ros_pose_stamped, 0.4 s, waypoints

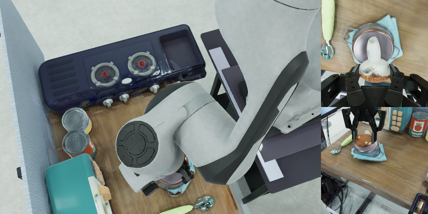R 309 82 80, -28 -11 -95, 31 -95 2, 51. Camera 411 267 847, -12 -39 -91, -95 30 0
pose: {position: {x: 0.3087, y: 0.0825, z: 0.0804}, orientation: {x: 0.976, y: 0.156, z: -0.151, w: 0.034}}
gripper: {position: 0.0513}

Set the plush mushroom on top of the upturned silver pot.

pose: {position: {x: 0.3126, y: 0.0896, z: 0.0761}, orientation: {x: 0.975, y: 0.157, z: -0.154, w: 0.024}}
gripper: {position: 0.0116}
